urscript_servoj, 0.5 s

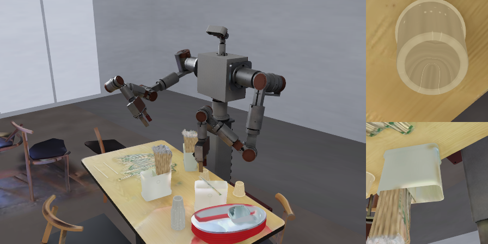R joints 163 -97 -101 -42 44 130 73, 483 -93 264, -42 35 -84, -64 -77 1, 82. L joints -102 -86 138 -123 -14 130 -3, 347 282 84, -2 4 -100, -79 -61 0, 67. Camera 1325 1547 933, -52 -78 -34, -83 56 0
servoj([2.8490, -1.6868, -1.7590, -0.7271, 0.7709, 2.2764, 1.2743]) # right
rq_move(6) # right
servoj([-1.7771, -1.5004, 2.4072, -2.1536, -0.2499, 2.2687, -0.0600]) # left
rq_move(50) # left

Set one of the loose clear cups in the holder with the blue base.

rq_move(5) # right
servoj([-1.7284, -1.4562, 2.4169, -2.1431, -0.2400, 2.2015, -0.0573]) # left
rq_move(101) # left
